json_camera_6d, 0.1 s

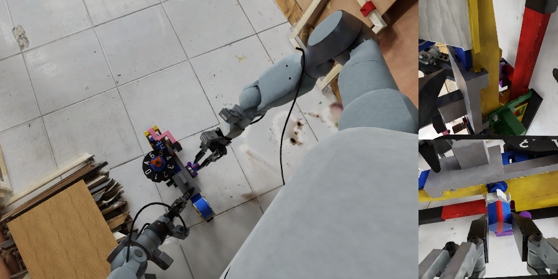R -40 88 1143, -61 70 37, -57 -71 42, 24. L -68 182 1126, 51 -55 66, -38 54 75, 101. Camera 1181, 0 -32 -95
{"right": {"position": [-0.040, 0.088, 1.143], "rotation": [-0.555, -0.047, -0.831, -0.568, -0.708, 0.420], "gripper": 0.024}, "left": {"position": [-0.068, 0.182, 1.126], "rotation": [0.770, 0.635, -0.071, -0.379, 0.543, 0.749], "gripper": 0.101}}

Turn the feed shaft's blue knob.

{"right": {"position": [-0.041, 0.088, 1.143], "rotation": [-0.554, -0.048, -0.831, -0.568, -0.708, 0.419], "gripper": 0.052}, "left": {"position": [-0.068, 0.182, 1.126], "rotation": [0.770, 0.634, -0.071, -0.379, 0.544, 0.749], "gripper": 0.101}}
